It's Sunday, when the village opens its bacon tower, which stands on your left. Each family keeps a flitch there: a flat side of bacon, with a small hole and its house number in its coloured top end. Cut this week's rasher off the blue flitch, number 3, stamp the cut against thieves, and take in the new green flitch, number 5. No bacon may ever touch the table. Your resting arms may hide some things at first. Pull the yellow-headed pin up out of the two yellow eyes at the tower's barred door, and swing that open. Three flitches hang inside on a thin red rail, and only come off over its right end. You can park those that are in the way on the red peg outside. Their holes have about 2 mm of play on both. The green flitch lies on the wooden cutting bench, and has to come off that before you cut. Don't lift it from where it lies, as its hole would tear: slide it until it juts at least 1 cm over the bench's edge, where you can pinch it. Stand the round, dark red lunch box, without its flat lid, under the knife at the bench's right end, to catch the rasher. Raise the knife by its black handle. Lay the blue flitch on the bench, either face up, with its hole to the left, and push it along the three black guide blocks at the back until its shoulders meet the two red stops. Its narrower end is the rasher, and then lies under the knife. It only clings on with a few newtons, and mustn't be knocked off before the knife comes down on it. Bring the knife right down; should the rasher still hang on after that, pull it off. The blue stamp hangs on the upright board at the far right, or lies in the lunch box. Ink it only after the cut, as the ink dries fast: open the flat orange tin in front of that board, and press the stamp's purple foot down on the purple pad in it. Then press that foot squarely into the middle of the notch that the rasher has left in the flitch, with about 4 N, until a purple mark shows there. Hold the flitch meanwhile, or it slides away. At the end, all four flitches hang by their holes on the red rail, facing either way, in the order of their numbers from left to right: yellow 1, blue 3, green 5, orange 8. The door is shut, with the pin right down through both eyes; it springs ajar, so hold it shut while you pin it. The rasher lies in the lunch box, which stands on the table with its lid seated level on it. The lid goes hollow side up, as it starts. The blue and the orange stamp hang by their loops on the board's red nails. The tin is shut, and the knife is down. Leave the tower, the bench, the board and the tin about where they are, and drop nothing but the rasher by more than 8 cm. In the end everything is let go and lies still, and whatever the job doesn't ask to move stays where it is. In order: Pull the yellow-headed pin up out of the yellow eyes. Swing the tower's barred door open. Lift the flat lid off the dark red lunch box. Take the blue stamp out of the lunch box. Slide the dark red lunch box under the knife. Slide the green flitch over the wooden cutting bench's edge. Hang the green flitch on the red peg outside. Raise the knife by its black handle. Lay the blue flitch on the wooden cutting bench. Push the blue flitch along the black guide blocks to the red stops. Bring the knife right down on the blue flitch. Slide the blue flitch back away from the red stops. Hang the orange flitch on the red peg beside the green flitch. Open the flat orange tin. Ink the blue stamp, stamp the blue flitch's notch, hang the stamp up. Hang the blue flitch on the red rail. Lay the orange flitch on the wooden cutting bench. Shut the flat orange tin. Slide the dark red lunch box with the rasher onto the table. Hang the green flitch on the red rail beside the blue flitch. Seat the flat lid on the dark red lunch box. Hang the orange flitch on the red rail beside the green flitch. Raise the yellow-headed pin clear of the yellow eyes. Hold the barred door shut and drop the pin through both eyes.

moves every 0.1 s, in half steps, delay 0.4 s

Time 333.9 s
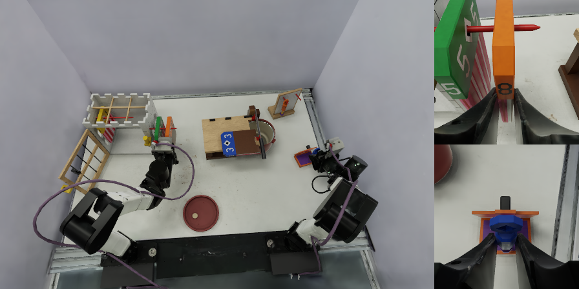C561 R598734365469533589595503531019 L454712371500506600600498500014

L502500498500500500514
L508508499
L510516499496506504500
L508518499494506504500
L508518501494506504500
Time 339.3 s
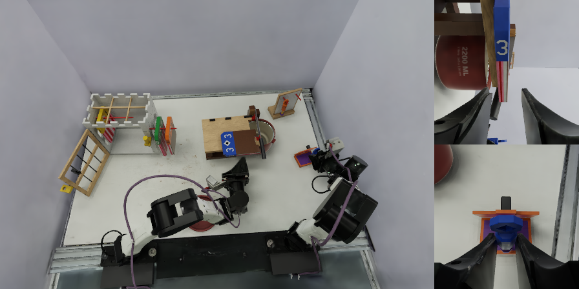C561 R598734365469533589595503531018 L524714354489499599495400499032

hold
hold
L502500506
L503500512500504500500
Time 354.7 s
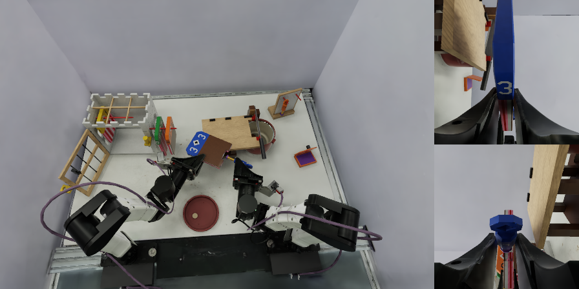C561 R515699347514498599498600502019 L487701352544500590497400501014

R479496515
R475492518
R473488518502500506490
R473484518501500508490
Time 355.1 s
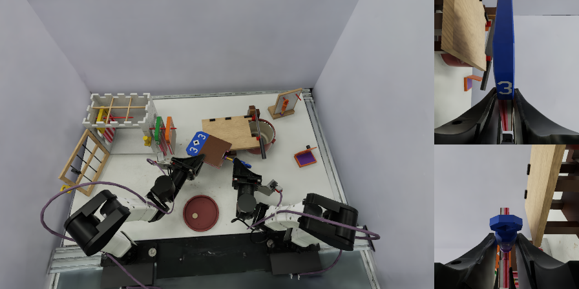C561 R515701348513499599500600501019 L487701352544500590497400501014

R473482518501500510490
R471482516501500508490 L504498496
R471482516501498508490 L504500496
R475482512501498508490 L506500494
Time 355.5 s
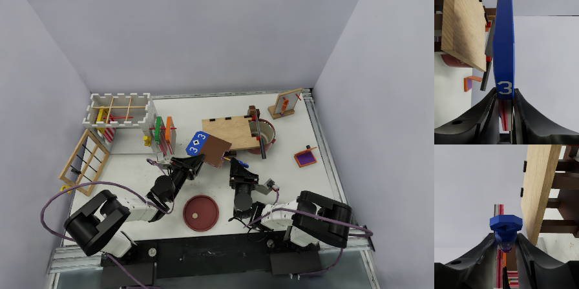C561 R512702349513500599502600500019 L486701352543500590497400501014

R477482511501496508490 L508500493
R479482509501496508490 L508498493500506500490
R479482509503496508490 L508498493500506500490
R479482509503496508490 L508500493500506500490
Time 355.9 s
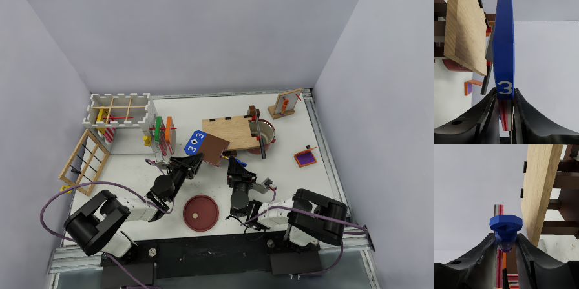C561 R511702351515500599502600500019 L485701353541500591497400501014

R479482509503496508490 L508500493
R490482503502494506490 L511498491500506500490
R498484498502494506490 L511500491500506502490
R519488489500494504490 L513500489500508502490
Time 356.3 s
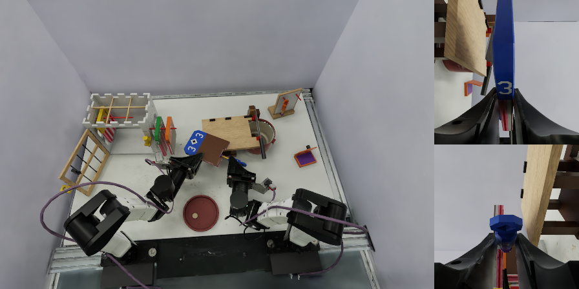C561 R511702351516500599501600500019 L485701353541500591497400501014

R537492480500494502490 L511500491500508502490
R535494482500494504490 L509502491500506502490
R541502481500496502490 L502504494
R541508483 L492508501
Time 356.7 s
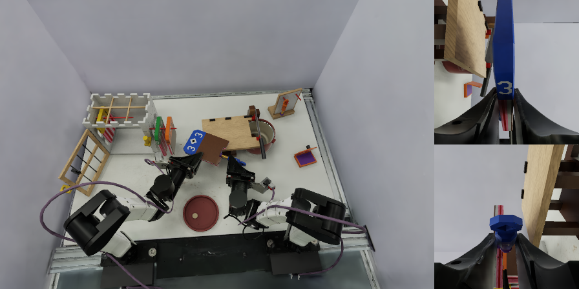C561 R511702351516500599502600500019 L485701353540500591497400501014

R547510481498502500490 L490508503
R549510483 L486508507498492502490
R543512487498504498490 L481506511498488502490
R539518488498506496490 L477502515500486500490
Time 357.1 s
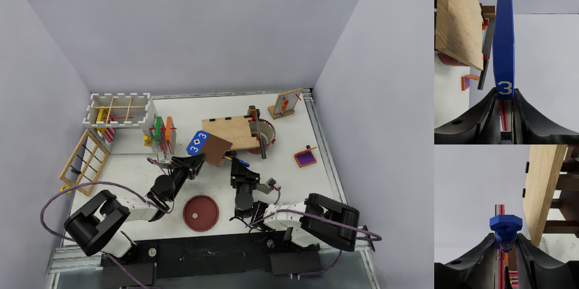C561 R514701348511500599501600500019 L488700351546499589496400501014

R539522490498506494490 L477498515502486500490
R539518490498506498490 L479498515502488498490
R541510489 L481496511502490498490
R541506489500506502490 L488496505502494498490
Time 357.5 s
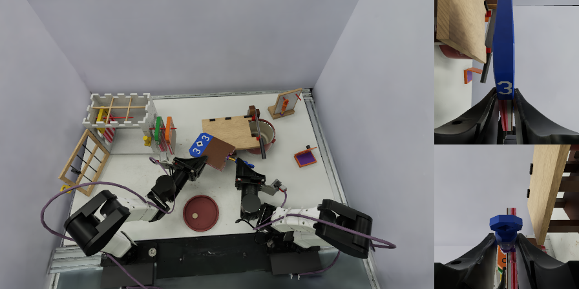C561 R518699346510500599498600500019 L489701350549501587498400502014

R537514492500506500490 L494494504
R530524494498506496490 L496492502
R524526496496506494490 L498490502
R522520497498506496490 L500492502
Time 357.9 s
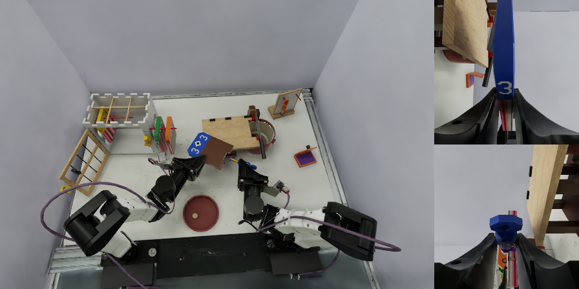C561 R520697345510499599496600501019 L487702351545502589499400503014

R522520497498506496490 L500496502
R522518497498506496490
R520516499498506496490
R514508499
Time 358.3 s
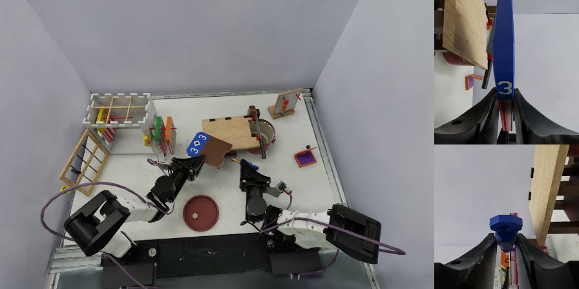C561 R521697345510499599496600501019 L487701351544500590498400501014

R510502501
R508500501
R506498500
R504498500
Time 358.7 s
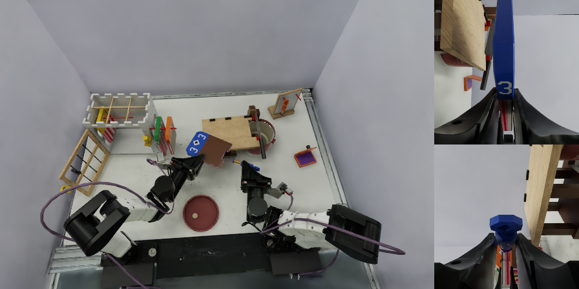C561 R523700345511500599498600500019 L487701351544500590497400501014

R502498500
hold
hold
hold
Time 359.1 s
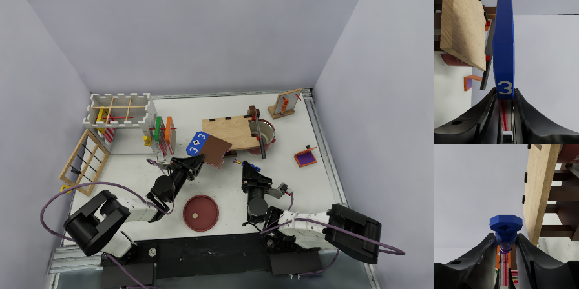C561 R524700345512500599499600500019 L487701351544500590497400501014

hold
R494508500497490488490 L489520487497502518490
R490516501496480474490 L476540474496506534490
R500522506492476463490 L453546459495506542490
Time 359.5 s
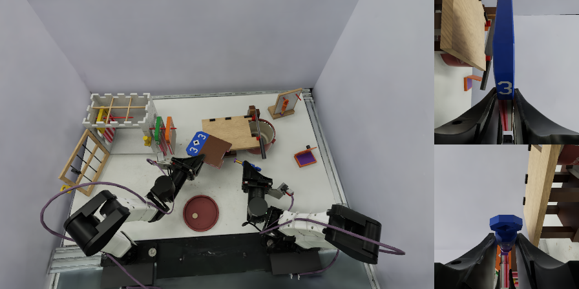C561 R524700345513500599498600501019 L487701351544500590497400501014

R505530508491474455490 L435550446493506544490
R506532506491474455490 L437550448491504540490
R508536506489470451490 L437554446491504540490
R509538509489466449490 L437562446489506543490
R504534506491468457490 L449568453485506539490
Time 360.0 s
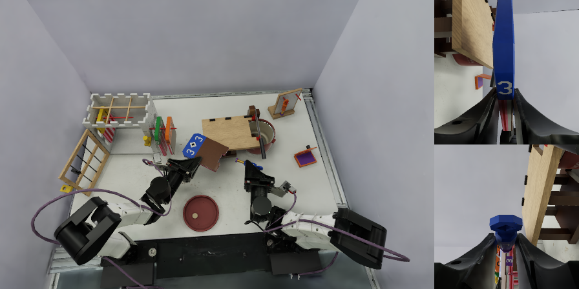C561 R526700346509499600504600500019 L481702347544504590510400499014

R508526506495468460490 L447568453485506539490
R509518511497468460490 L447570451485508541490
R523508519501470458490 L439576446485510547490
R525494522507470460490 L435572444487510549490
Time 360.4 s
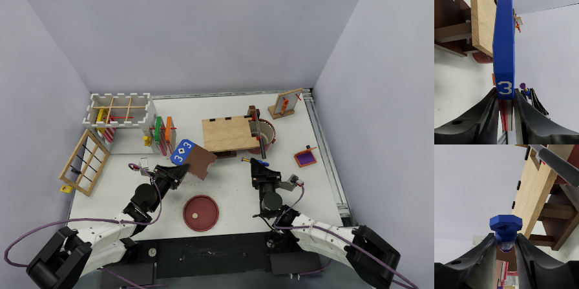C561 R533701349503499600518598500019 L470702340543507590523403496014

R513494523509464456490 L441570446491512554490
R508488525511462453490 L443576446490514557490
R510486535513462447490 L445574454490514561490
R513472543520462443490 L444564460494512562490
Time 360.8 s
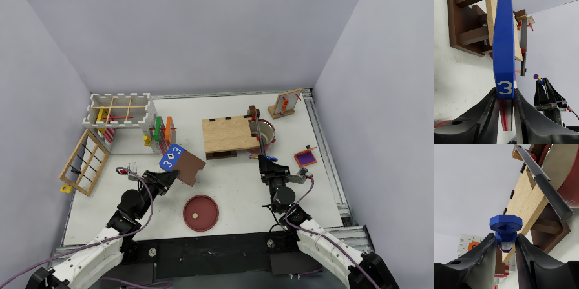C561 R541701352499497600531595503019 L460702335542509590537407492014

R517464551522464445490 L452554467494512558490
R520458557522466445490 L460532467499514552490
R513456549523470453490 L474514472501516542490
R519464549519470451490 L473508476503516540490
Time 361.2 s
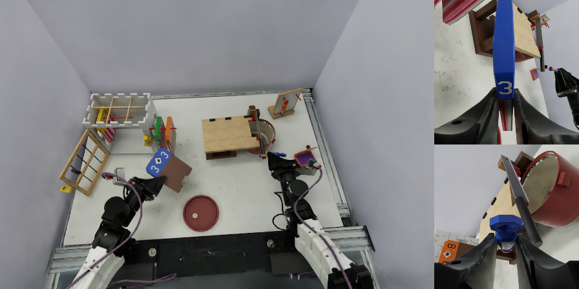C561 R549708357492504600551586501019 L449705330538513591558419487014

R525472554517472451490 L471506478506514538490
R527474552517476455490 L475504480504512532490
R532478556515476455490 L475496486508510533490
R534480558515476453490 L475490490510510533490
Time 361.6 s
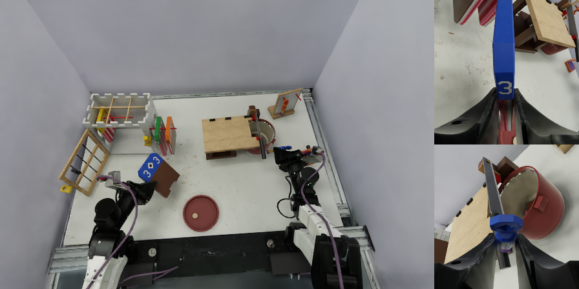C561 R556712364485508598566575504019 L442708327536519592574435484014

R532476556515478457490 L476490494508506529490
R536482560513478455490 L474488500510504529490
R538490563511476453490 L476488504508504531490
R536494558509478458490 L476488506508504527490
